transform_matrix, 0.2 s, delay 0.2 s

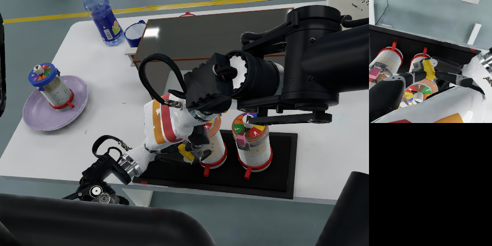R 301 0 178, 18 4 -98, -22 98 0, 13, tips -8 114 203, -9 151 205, -16 119 145, -37 124 145, -55 128 144. L 385 -5 86, 4 -97 -23, 100 4 0, 65, tips -16 103 185, -14 193 188, 1 134 131, 21 141 129, 39 150 128. Camera -16 -215 715, 54 32 -77, 21 -95 -25
right matrix: -0.959 -0.220 0.180 0.301 -0.215 0.976 0.043 0.000 -0.185 0.003 -0.983 0.178; gripper: 0.013; thumb: -0.008 0.114 0.203; index: -0.009 0.151 0.205; middle: -0.016 0.119 0.145; ring: -0.037 0.124 0.145; little: -0.055 0.128 0.144
left matrix: -0.006 0.999 0.041 0.385 0.231 0.041 -0.972 -0.005 -0.973 0.004 -0.231 0.086; gripper: 0.065; thumb: -0.016 0.103 0.185; index: -0.014 0.193 0.188; middle: 0.001 0.134 0.131; ring: 0.021 0.141 0.129; little: 0.039 0.150 0.128

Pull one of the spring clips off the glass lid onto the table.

right matrix: -0.945 0.279 0.171 0.296 0.275 0.960 -0.045 -0.111 -0.177 0.004 -0.984 0.136; gripper: 0.000
left matrix: -0.014 0.999 0.043 0.385 0.235 0.046 -0.971 -0.004 -0.972 -0.004 -0.235 0.083; gripper: 0.019
